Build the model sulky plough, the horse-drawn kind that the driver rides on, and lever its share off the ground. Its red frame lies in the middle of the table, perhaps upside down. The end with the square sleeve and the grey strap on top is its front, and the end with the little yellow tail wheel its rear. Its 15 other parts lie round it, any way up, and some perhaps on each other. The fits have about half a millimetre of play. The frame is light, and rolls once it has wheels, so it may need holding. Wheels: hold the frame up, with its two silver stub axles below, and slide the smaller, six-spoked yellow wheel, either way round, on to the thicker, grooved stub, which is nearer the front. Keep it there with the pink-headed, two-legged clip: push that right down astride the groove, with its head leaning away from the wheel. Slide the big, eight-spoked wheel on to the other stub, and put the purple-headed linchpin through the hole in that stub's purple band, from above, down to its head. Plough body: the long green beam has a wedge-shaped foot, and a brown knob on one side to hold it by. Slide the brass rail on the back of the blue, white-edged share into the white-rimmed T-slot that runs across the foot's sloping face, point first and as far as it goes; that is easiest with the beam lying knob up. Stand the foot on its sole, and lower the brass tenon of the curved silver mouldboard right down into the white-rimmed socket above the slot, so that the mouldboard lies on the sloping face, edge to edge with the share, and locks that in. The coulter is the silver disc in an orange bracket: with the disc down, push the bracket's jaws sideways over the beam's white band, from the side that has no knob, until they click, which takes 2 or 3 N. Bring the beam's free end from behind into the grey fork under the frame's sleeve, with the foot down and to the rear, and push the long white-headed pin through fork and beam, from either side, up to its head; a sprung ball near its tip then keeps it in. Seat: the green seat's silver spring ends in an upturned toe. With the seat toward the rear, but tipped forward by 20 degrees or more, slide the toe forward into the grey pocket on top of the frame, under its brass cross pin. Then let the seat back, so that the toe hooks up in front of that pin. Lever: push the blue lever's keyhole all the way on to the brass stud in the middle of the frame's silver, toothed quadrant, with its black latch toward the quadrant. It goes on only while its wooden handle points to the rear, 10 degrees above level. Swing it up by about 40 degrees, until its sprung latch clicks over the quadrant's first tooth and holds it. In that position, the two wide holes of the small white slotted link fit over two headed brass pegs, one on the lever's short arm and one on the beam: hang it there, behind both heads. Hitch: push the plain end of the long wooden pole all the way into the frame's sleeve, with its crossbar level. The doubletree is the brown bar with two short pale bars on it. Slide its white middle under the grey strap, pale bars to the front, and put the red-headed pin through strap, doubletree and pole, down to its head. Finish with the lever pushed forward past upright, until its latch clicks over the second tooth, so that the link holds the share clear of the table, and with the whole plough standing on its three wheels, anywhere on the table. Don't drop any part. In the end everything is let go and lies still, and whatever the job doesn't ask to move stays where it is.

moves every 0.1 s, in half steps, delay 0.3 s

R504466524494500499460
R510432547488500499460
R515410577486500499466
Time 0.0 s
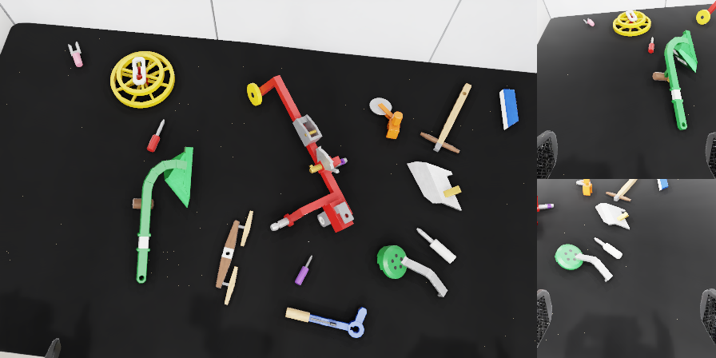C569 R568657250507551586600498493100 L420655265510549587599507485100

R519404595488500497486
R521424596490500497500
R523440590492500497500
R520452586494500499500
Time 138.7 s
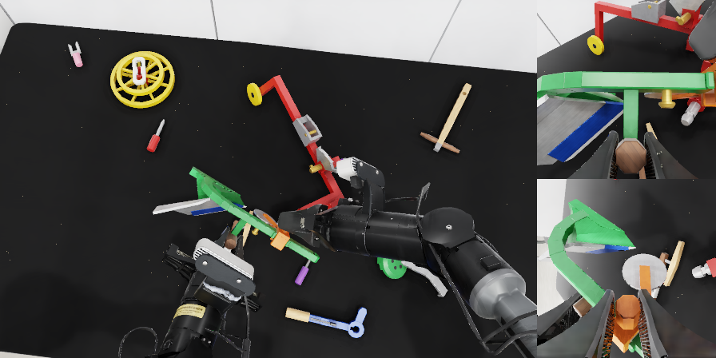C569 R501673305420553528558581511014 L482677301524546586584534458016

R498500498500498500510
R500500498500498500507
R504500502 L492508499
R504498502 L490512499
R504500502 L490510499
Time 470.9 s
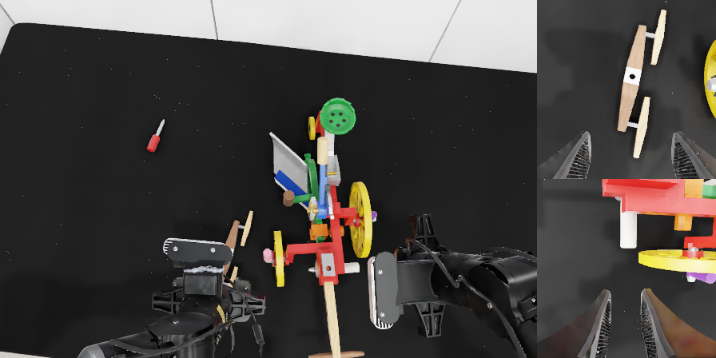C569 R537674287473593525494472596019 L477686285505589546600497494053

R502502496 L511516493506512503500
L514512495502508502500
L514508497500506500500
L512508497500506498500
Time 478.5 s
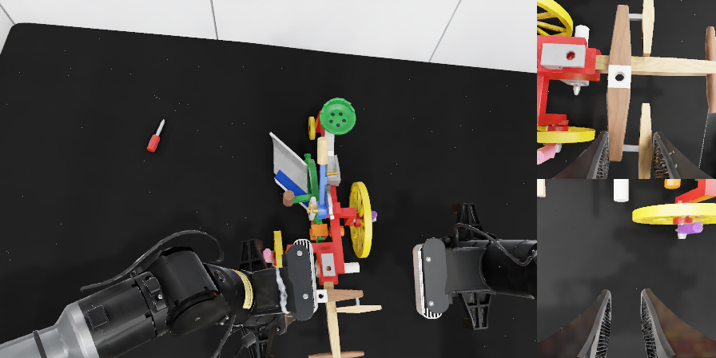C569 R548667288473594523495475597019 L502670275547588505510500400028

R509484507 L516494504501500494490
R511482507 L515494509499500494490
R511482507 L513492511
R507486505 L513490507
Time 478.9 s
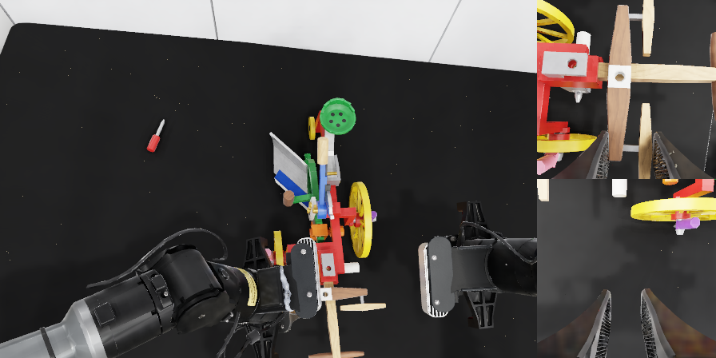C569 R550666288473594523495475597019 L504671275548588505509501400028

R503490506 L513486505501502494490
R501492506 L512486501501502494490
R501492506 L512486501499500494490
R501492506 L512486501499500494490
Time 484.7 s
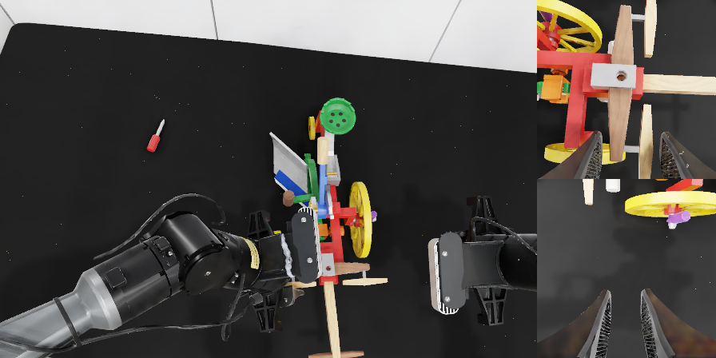C569 R551664289473593524495474596019 L505671284550586504510499401038

L486476497
L492490497
L496494498
L496494498
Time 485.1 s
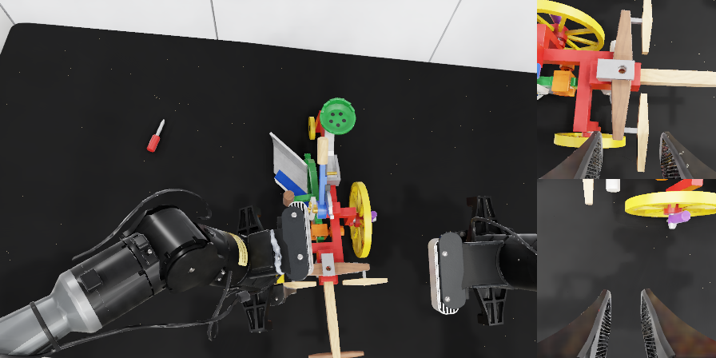C569 R551664289473593524495474596019 L502665284550586504510499400038

L496494498
L498494498
hold
hold
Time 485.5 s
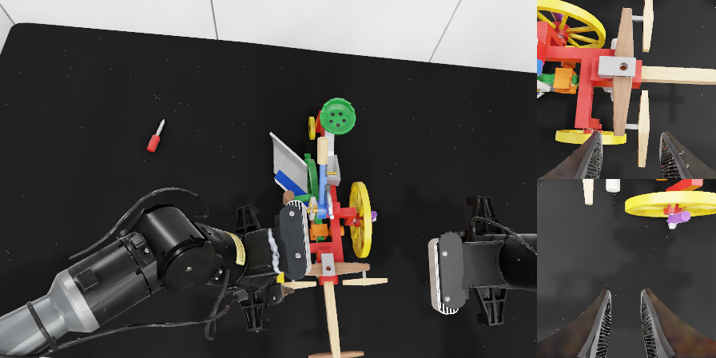C569 R551664289473593524495474596019 L501665284550586504510499401038

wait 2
L488504527500488502500
L475508555500474502500
L475508555500474502500
L470512563500470502500
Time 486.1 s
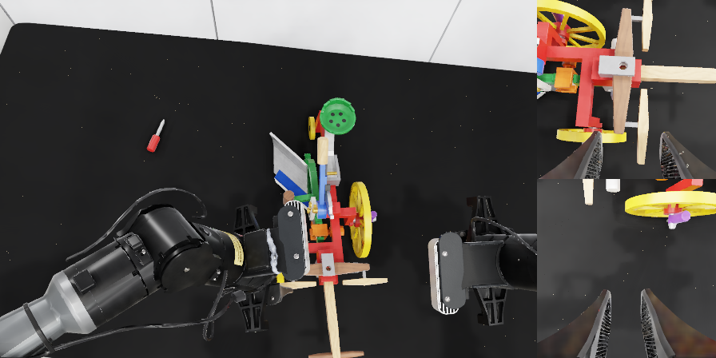C569 R551664289473593524495474596019 L501664284550586505510500401038

L467514571500468500500
L474514563500472500500
L472524565500470500500
L471532571502468500500
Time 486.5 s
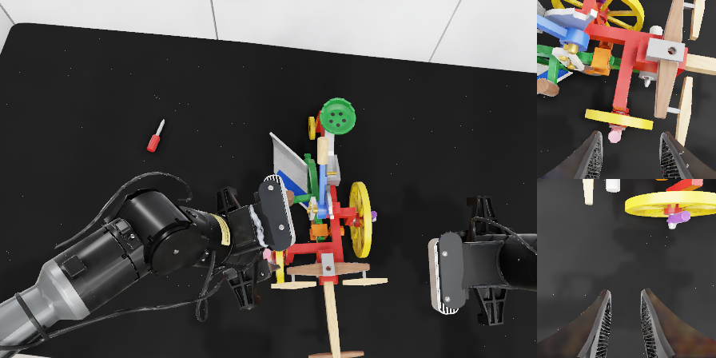C569 R551664289473593524495474596019 L496665292547587512525499403038

L472532567502472500500
L466538567500470500500
L458542566500468502500
L461540560498470502500
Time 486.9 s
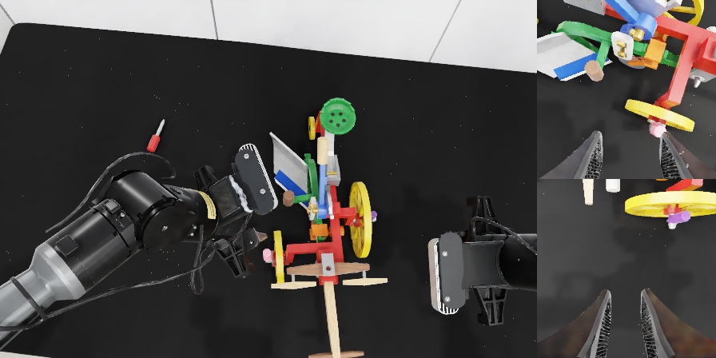C569 R551664289473593524495474596019 L491666301545587519539500408038

L455540560500470500500
L452542563500470500500
L453540559500470500500
L449540559500470500500
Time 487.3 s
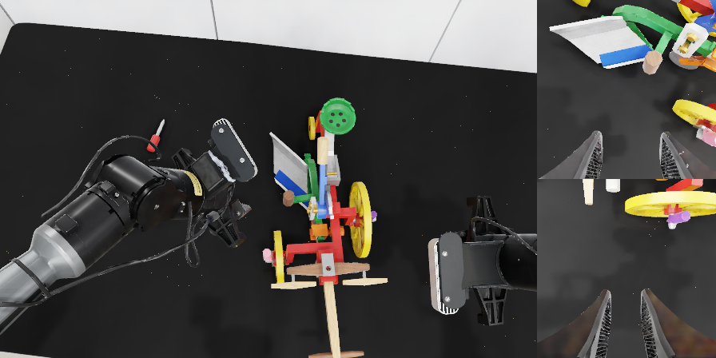C569 R551664289473593524495474596019 L484671313540587527556500417038

L445542557500470500500
L447540553500472500500
L443540552500470500500
L437542552500468500500
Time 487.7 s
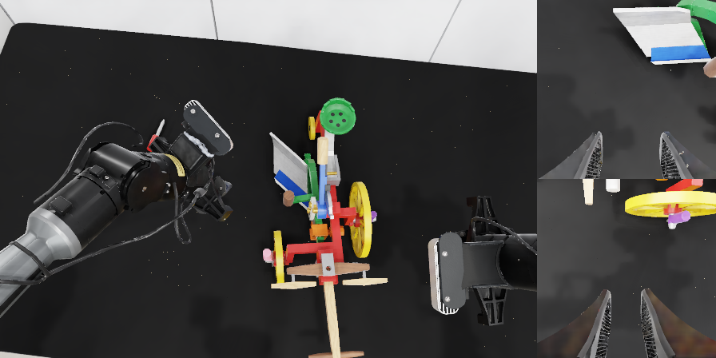C569 R551664289473593524495474596019 L476675323535587534569500428038

L438540548500470500500
L434540546502470500500
L434540544502472500500
L435540540502472500500
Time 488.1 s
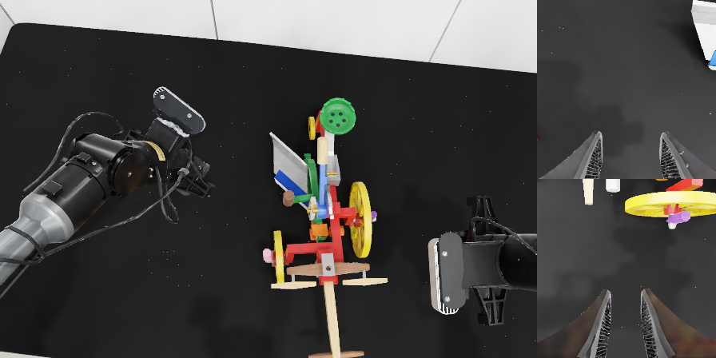C569 R551664289473593524495474596019 L466680331529587540581500441038

L454532528500480500500
L462528522500484500500
L465526517500486500500
L467526517502486500500
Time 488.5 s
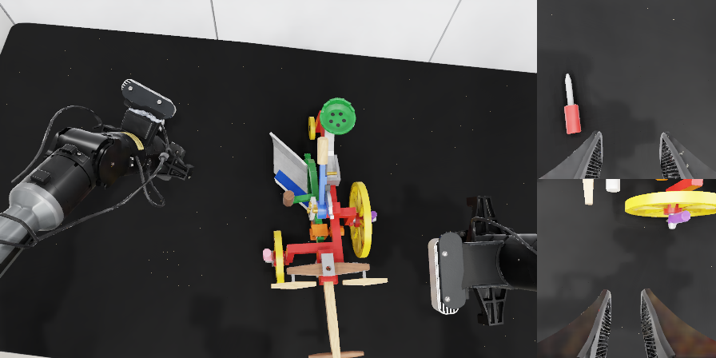C569 R551664289473593524495474596019 L456684338523587544589500454038

L469526513500488500500
L473524511500490500500
L479522510500492500500
L483520508500494500500
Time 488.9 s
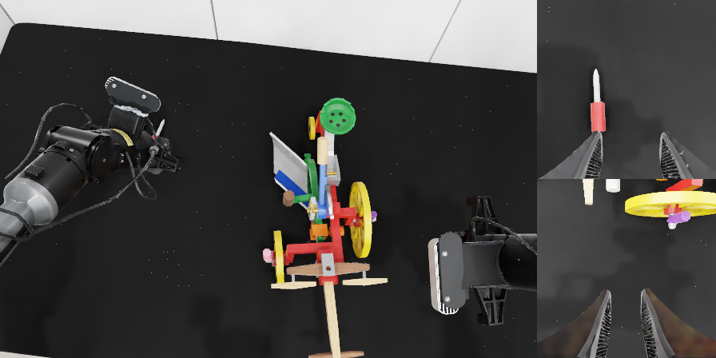C569 R551664289473593524495474596019 L450686341519586547593500462038

L483520508500494500500
L483520508500494500500
L482520506500494500500
L488518503
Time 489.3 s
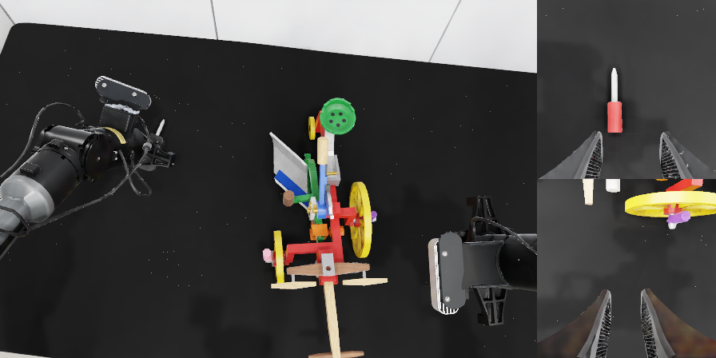C569 R551664289473593524495474596019 L447687343517586548594500467038

L494518501
L496516500
L498516500
L498516500
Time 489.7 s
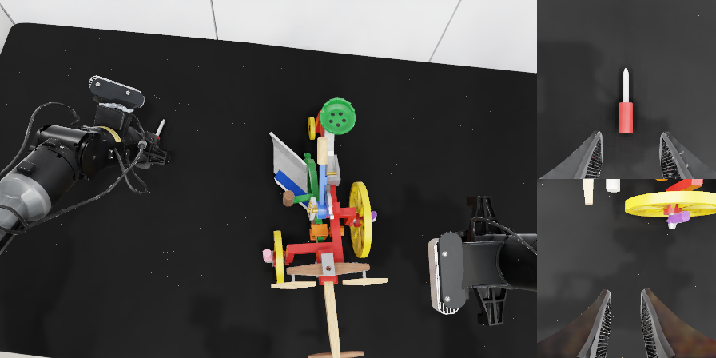C569 R551664289473593524495474596019 L445688344516586549595499469038

L498516500
L498512500
L498506500
hold
hold
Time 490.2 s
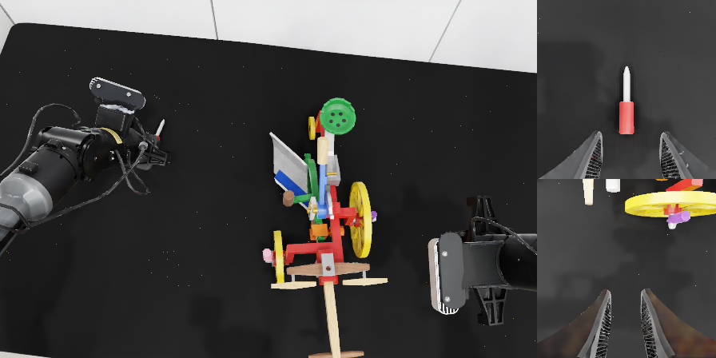C569 R551664289473593524495474596019 L445689344516586548595500469038

hold
L501518506
L501532512
L503538514
L503526508
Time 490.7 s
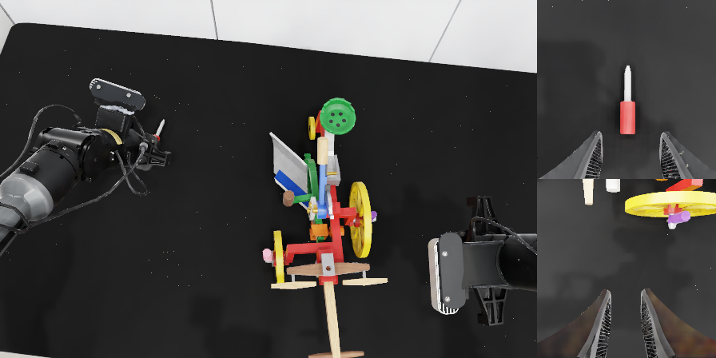C569 R551664289473593524495474596019 L444690344516586549595500470038

L503520508
L503516510
L503516510
L503514510
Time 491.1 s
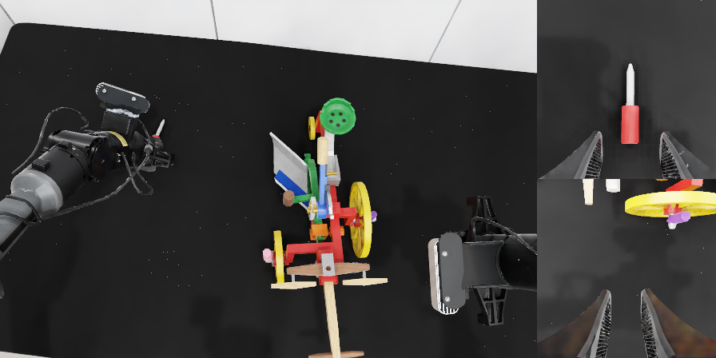C569 R551664289473593524495474596019 L444696345515586548595500470038

L505510512
L505510512
L505508514
L505502514
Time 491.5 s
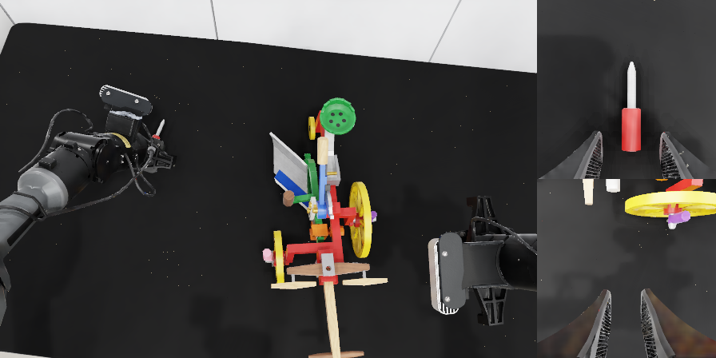C569 R551664289473593524495474596019 L444699346515587548595500470038

L505498512
L505498508
L505496506
L504498504
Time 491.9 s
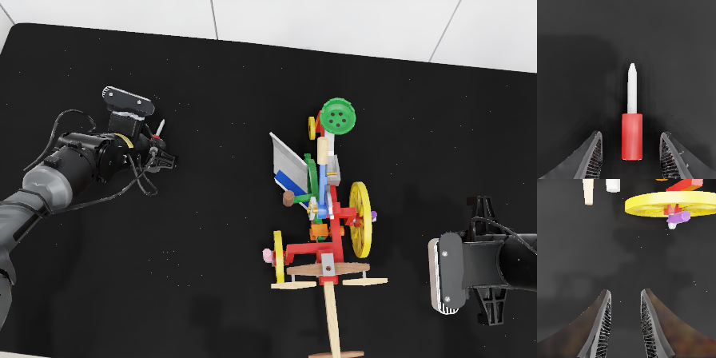C569 R551664289473593524495474596019 L445701347515586548595500470038

L504498504
L502498504
hold
hold
L502498500500500500463
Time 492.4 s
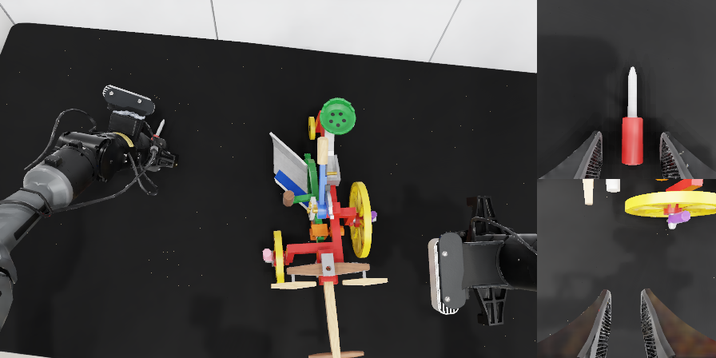C569 R551664289473593524495474596019 L445701348515586548595500470038

L502498500500500500463
L500498500500500500478
L498498500500500500489
L500500500500500500489
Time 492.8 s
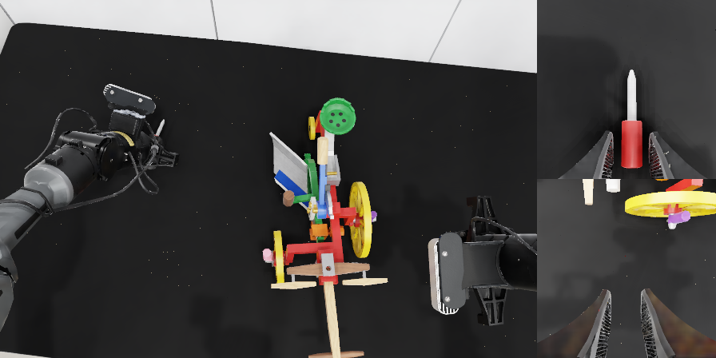C569 R551664289473593524495474596019 L445701348515586549595500469023

L500500498500500500489
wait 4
L500480498
L500460498
L513450493497494492490
L525442490495488486490
L542446478490478477490
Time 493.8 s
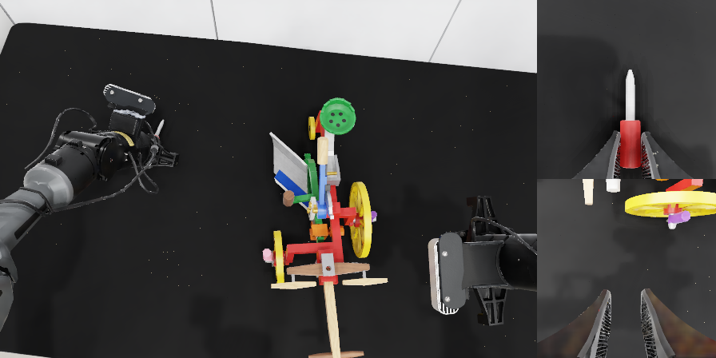C569 R551664289473593524495474596019 L445701348515586548595500469012

L557452469485472469490
L565454462483470465490
L565452460483470465490
L566450456481470466490
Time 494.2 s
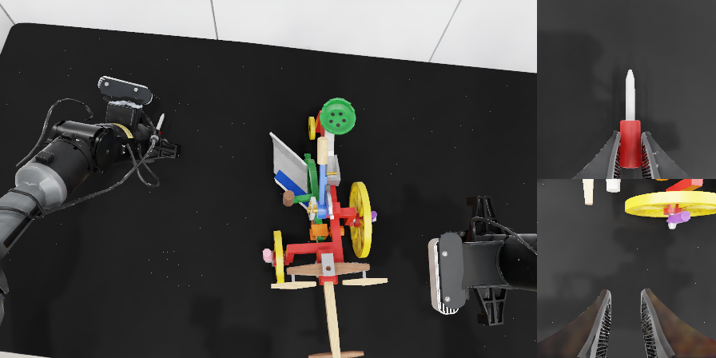C569 R551664289473593524495474596019 L449693346518587546597492477012

L566450454481470466490
L566450452479470466490
L566450450477472466490
L559454448475474466490
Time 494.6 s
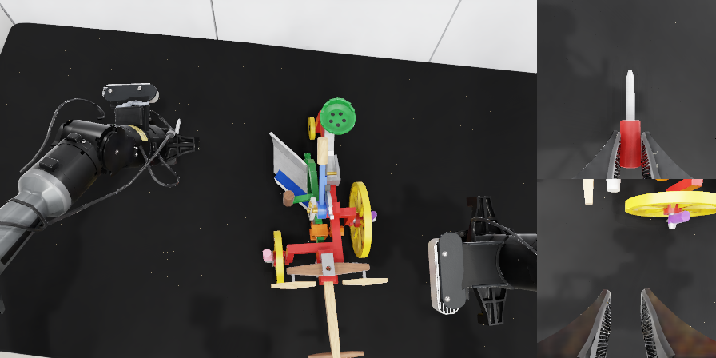C569 R551664289473593524495474596019 L458687341525587542597475493012

L555458447473474468490
L549470449471474469490
L544478452469474471490
L540484454467476471490
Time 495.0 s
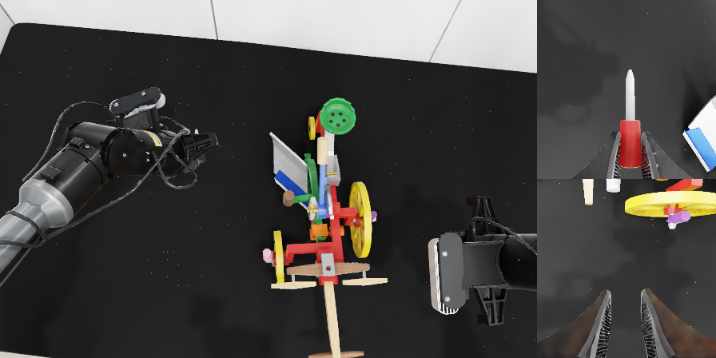C569 R551664289473593524495474596019 L469679332535587536589457516012

L540486452467478471490
L540484450465478471490
L539484448465478473490
L537484446463480473490
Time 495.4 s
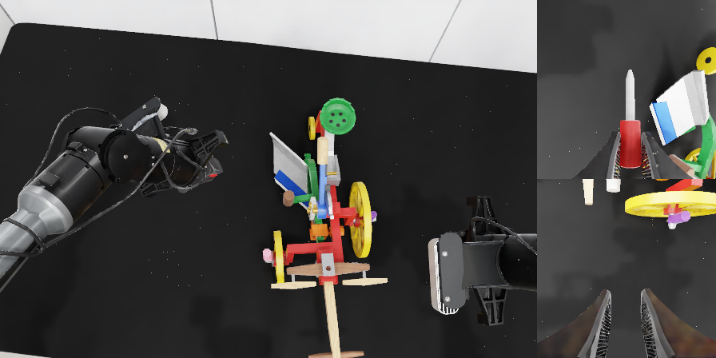C569 R551664289473593524495474596019 L476676325544585527577448537012

L537484446461480473490
L537482446461480473490
L539478446462482475490
L539476446460482476490
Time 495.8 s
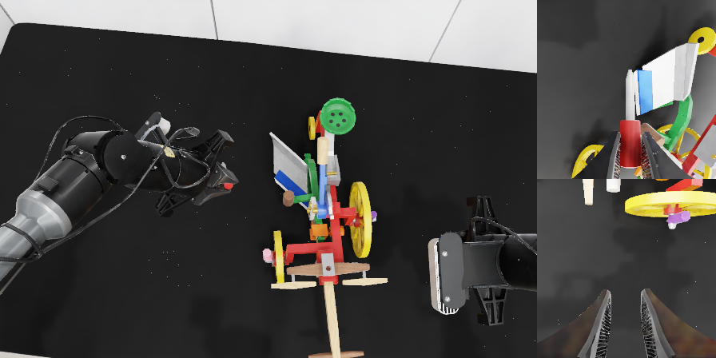C569 R551664289473593524495474596019 L481674320553582520564445553012

L537474446460482476490
L535472444458484476490
L535470446458484476490
L545466444458486476490
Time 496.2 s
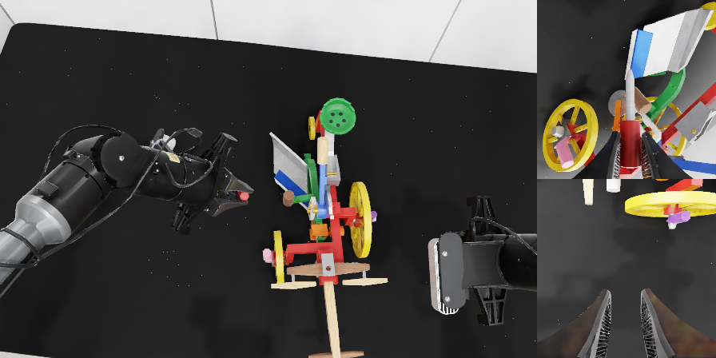C569 R551664289473593524495474596019 L488670313564576511547450573012

L555462443458488476490
L563460440458490478490
L566458438460492482490
L557464448466494485490
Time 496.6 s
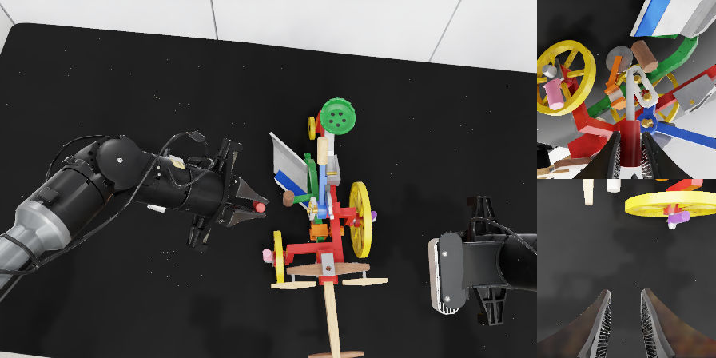C569 R551664289473593524495474596019 L494665306573569503533462587012

L557462448467496487490
L555462449467498487490
L554466451467498489490
L546472454471498491490
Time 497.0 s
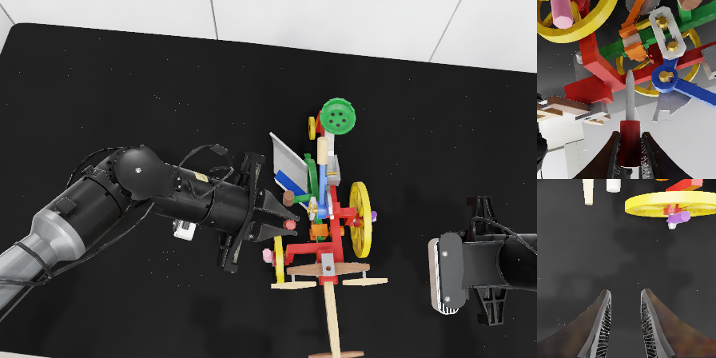C569 R551664289473593524495474596019 L504660298579561495524477594012

L536478460475500492490
L531480467479500494490
L526484473482500496490
L520488476486502495490
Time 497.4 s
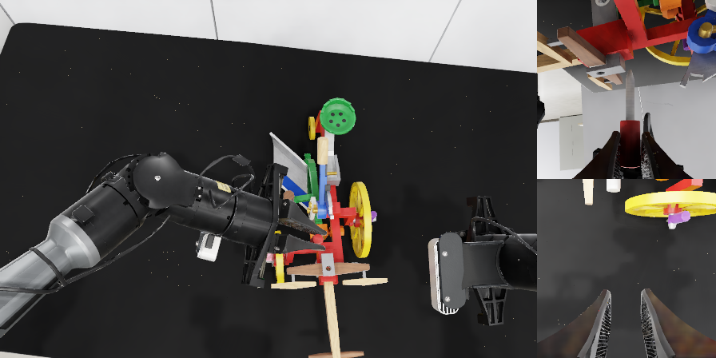C569 R551664289473593524495474596019 L511655292582555489521489597012

L512498483490502497490
L507506489494502499490
L505508489
L503512490
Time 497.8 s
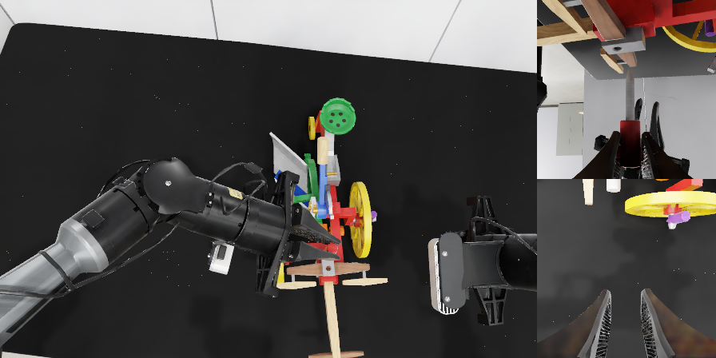C569 R551664289473593524495474596019 L515653288584552485519497598012

L503516492
L503520492
L503520494
L501516494
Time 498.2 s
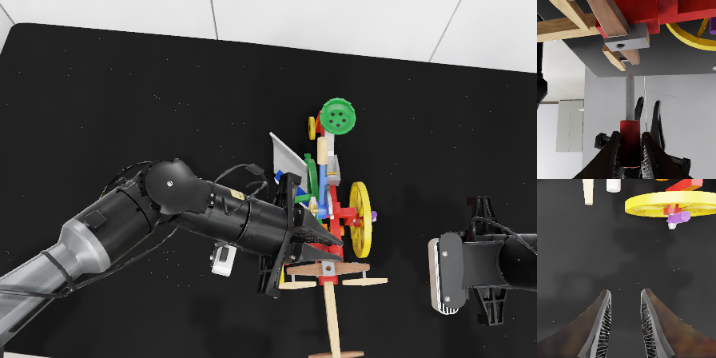C569 R551664289473593524495474596019 L516652288585551484519498598012

L501510494
L501508494
L502506496
L502508496
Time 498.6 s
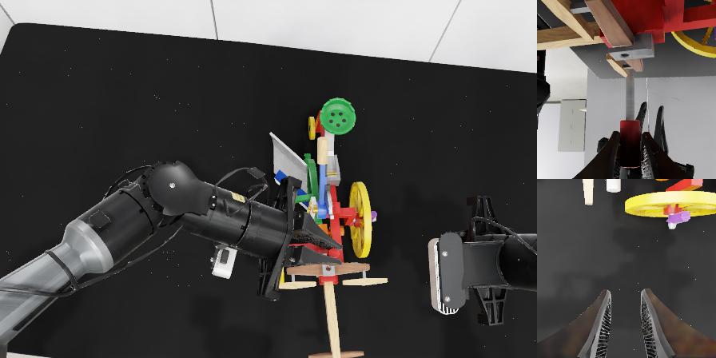C569 R551664289473593524495474596019 L516655287584551483520499598012

L502506496
L502504496
hold
hold
hold
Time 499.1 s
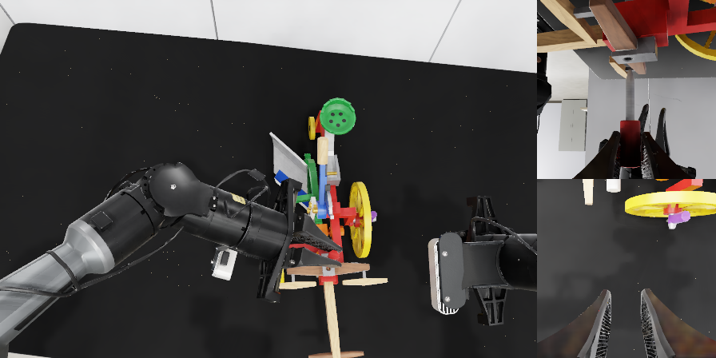C569 R551664289473593524495474596019 L516655287584551482521500598012

hold
L500502502
L500504502
L502506502
L500506502
L500506500
L500506500
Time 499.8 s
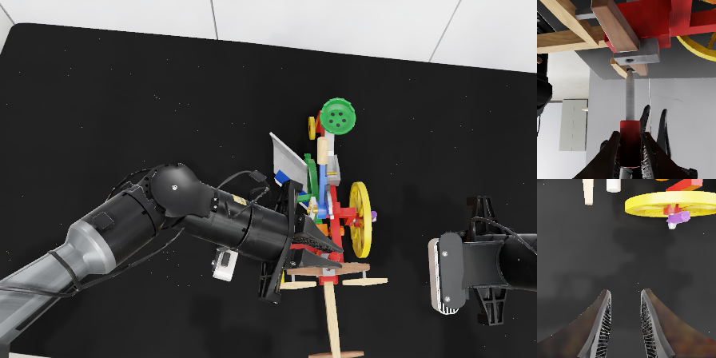C569 R551664289473593524495474596019 L516656286584551482521500598012

L500506500
L500508500
L500508500
L500506500
